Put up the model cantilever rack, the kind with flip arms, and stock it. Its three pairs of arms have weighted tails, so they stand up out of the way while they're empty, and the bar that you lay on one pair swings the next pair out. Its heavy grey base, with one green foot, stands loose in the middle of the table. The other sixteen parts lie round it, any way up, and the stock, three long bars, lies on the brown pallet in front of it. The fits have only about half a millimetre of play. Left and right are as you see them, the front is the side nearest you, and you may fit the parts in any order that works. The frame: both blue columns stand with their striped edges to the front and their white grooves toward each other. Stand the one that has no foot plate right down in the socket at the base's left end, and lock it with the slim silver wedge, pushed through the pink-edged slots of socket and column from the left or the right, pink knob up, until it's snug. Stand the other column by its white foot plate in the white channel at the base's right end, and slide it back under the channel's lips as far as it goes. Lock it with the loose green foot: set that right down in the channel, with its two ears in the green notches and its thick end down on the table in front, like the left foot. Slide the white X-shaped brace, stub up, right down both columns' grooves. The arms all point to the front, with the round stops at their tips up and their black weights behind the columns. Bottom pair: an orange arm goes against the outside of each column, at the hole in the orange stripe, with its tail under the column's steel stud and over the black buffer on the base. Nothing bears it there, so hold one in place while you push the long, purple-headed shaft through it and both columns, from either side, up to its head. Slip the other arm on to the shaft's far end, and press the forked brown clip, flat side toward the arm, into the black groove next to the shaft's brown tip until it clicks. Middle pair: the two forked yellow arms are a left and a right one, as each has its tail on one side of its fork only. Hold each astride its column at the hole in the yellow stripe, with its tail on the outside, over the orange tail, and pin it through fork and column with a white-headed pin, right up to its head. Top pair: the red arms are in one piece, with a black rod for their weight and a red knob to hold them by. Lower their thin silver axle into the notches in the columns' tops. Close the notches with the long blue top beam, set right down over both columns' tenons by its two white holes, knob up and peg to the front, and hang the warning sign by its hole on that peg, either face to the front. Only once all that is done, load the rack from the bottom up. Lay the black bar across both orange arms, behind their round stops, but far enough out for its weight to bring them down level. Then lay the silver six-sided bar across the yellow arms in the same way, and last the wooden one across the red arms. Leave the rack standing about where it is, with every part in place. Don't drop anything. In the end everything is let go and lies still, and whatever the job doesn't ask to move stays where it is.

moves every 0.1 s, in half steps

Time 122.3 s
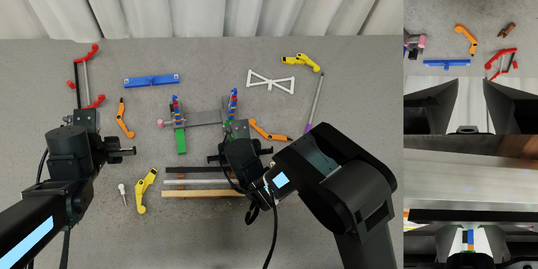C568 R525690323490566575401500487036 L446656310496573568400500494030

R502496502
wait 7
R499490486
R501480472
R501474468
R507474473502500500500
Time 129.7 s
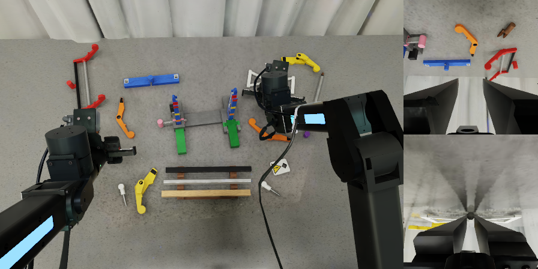C568 R556690365515567573402502518010 L446656310496573568400500494030

R506458501497488490490
R504450504498482484490
R500450502496474476490
R496454500493470471490
R490454497493468469490
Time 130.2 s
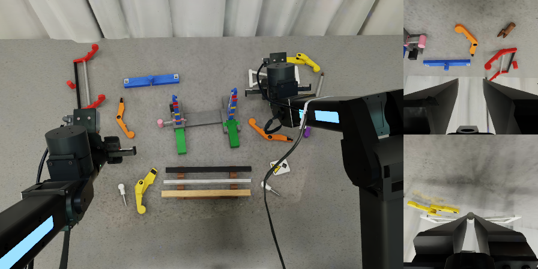C568 R556681365513568572402519500010 L446656310496573568400500494030

R486454497495466469490
R482456494495466469490
R482458494495466469490
R482458494495466469490
R482458494495466469490
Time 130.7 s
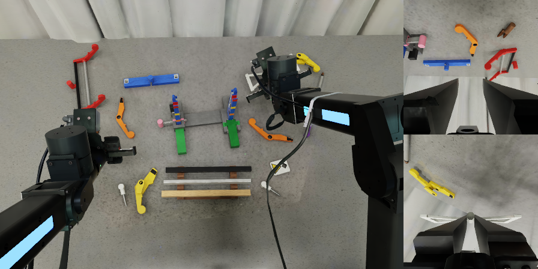C568 R554673363511569572413541474010 L446656310496573568400500494030

R480458494495466469490
R479460492495466469490
R479460492495466469490
R479460492495466469490
R479460492497466472490
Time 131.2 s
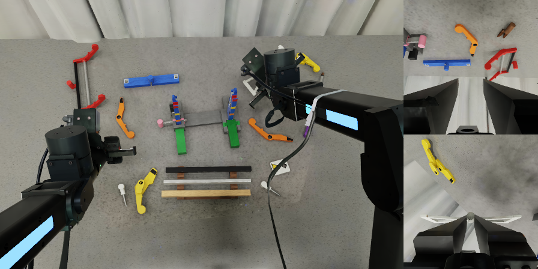C568 R550666361510570570435558451010 L446656310496573568400500494030

R479460492497464472490
R477460492497464472490
R475462490497464470490
R473462489497464472490
R473462489497466472490
